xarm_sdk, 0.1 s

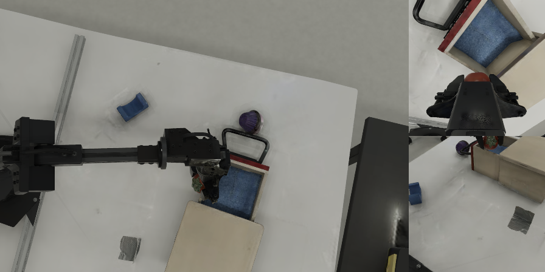R 404 83 121, -2 -22 -98, 60 -78 16, 39. Camera 427 -8 1030, -4 19 -98, 97 24 0
arm.set_servo_cartesian([403.7, 83.2, 121.3, 170.8, 8.6, 36.2])
arm.set_gripper_position(634)

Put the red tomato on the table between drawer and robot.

arm.set_servo_cartesian([374.7, 76.8, 117.8, 171.7, 6.9, 36.3])
arm.set_gripper_position(0)
